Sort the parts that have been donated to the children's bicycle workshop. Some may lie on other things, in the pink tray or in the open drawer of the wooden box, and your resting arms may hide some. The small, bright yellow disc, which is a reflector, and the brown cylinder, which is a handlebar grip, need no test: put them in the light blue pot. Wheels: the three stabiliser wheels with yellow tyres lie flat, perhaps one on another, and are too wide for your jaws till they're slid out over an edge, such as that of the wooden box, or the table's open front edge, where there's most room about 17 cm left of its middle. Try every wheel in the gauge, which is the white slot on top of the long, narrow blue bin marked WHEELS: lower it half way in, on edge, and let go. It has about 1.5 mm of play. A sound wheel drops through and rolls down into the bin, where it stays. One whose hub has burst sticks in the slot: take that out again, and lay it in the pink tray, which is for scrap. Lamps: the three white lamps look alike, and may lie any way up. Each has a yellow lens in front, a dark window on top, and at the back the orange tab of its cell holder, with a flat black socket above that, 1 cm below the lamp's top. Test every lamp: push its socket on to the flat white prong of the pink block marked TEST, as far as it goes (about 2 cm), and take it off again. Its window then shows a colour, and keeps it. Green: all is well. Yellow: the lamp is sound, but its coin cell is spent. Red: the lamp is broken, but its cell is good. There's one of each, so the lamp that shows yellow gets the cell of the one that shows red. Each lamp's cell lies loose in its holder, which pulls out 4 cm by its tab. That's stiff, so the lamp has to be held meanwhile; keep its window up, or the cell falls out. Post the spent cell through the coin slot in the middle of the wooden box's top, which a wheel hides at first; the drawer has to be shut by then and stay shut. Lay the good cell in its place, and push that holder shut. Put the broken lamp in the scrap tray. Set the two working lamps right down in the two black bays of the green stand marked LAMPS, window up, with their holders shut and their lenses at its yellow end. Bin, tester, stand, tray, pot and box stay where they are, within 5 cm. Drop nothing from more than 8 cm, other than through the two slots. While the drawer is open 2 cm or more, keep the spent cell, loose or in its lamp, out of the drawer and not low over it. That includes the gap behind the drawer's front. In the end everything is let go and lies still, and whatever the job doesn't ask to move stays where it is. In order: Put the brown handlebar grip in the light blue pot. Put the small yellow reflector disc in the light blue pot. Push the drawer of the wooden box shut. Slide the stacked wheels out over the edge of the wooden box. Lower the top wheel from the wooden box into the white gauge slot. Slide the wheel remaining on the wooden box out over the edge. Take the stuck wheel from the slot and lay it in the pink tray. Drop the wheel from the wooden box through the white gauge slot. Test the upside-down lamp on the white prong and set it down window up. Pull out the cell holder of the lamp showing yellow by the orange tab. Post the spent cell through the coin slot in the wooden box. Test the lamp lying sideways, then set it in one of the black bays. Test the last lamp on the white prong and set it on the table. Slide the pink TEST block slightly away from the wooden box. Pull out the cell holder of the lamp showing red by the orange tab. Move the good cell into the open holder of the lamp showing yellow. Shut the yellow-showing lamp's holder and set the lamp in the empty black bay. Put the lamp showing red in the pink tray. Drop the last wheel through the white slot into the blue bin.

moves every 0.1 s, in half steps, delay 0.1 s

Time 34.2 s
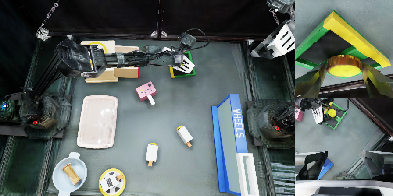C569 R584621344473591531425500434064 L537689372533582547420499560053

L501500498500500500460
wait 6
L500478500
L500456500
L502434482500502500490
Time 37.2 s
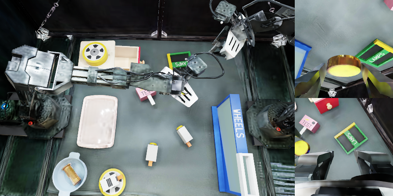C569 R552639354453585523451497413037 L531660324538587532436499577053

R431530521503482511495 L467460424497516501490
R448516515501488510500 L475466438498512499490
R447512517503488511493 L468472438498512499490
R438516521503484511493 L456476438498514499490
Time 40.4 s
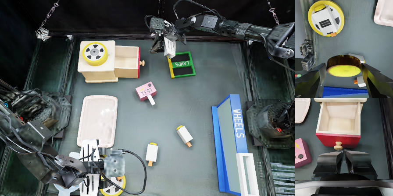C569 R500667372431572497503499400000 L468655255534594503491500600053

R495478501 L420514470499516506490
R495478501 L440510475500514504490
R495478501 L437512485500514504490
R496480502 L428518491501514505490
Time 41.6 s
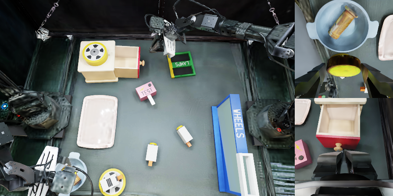C569 R499666372430571497503499400000 L433662249527596496517499599053

R500488500 L472556499502506504490
R500488500 L490556501
R500490500 L493558503
R500494500 L495556504
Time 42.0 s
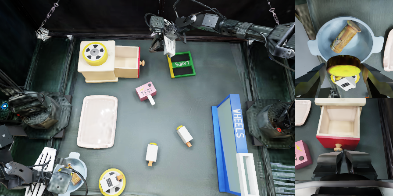C569 R499665372430571498503500400000 L429669248526596494520501598053

L495552501
L495540504
L494536506
L494534506
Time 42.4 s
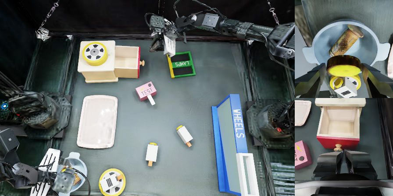C569 R499665372429571498503500400000 L429675248526596494520501598053

L494534506
L494532506
L492530505
L494530506
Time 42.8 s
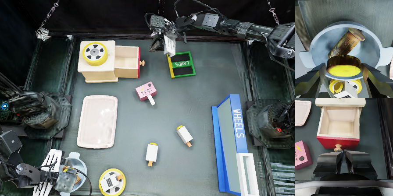C569 R499665372429571498503500400000 L429678248526596494520501598053

L494530506
L494528506
L493522507
L493518507
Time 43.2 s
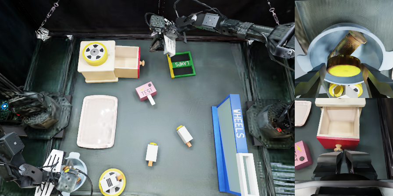C569 R499665372429571498503500400000 L429681248526596494520501598053

L493516507
L493516507
L493514507
L493514507
L493514507
L493514507
L493514507
L493512503
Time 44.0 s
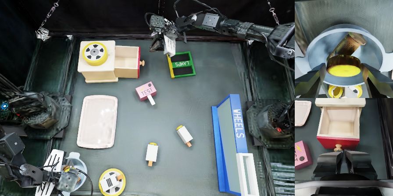C569 R499665372429571498503500400000 L429682248526597495520500598053

L496508502
L497504501
hold
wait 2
R494518499 L499502502500500500514
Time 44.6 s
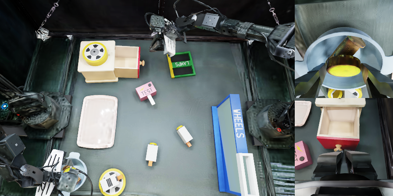C569 R499665372429571498503500400000 L428683249525597496521499598053

R487534494 L500502500500500500509
R482554491498500499500 L499480502500500500506
R478572486496500495500 L499458502
R477564488496500495500 L501430498
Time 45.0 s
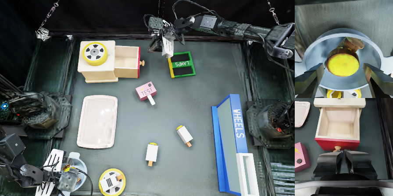C569 R497668372429570499502501400000 L428682249525597497520498598060

R473548491 L501412494
R480534495 L502428492
R481528493 L500440519
R480524495 L500442542497498498500
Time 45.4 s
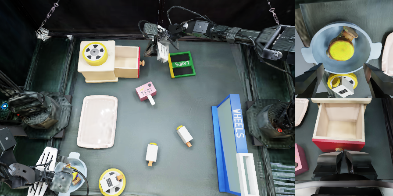C569 R493672371429570498503500400000 L428671250525597498520497598060

R482522496 L500448547495496497500
R482522496 L500464561497494498500
R480522495 L497474573498494499500
R477520495 L498478583499494497500
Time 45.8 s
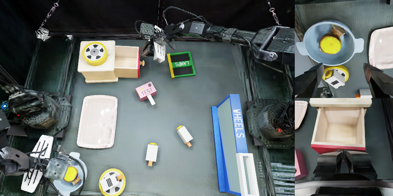C569 R490672371429570498502500400000 L427664259526596496519499598060

R484520495 L499486558
R481522493 L498486557498496499500
R475522492 L497486566500496500500
R469522490 L498482581501492498500
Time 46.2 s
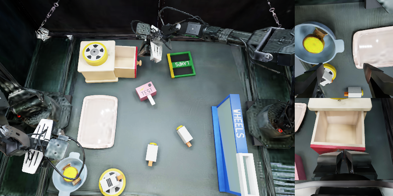C569 R486672371429570498502500400000 L427661270527596496517499599060

R477522491 L498488557500494500500
R477522491 L496488556500496500500
R473520491 L497486566498496499500
R467522489 L496484580499492497500
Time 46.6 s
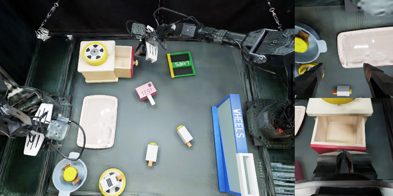C569 R482672371429570498502500400000 L427658282528596497515499599060

R476522490 L498490557501492498500
R476522490 L496490556500494500500
R473520491 L496488563500496500500
R467520492 L496484580500490500500
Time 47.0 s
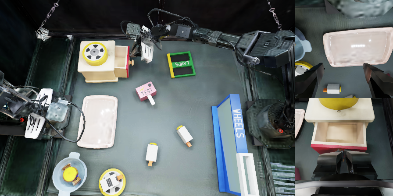C569 R477673370429570498502500400000 L426656293529596498513498599060

R476520490 L497488555500492500500
R476520490 L495488553500492500500
R471520489 L497484559500496500500
R469520490 L498480576499490497500
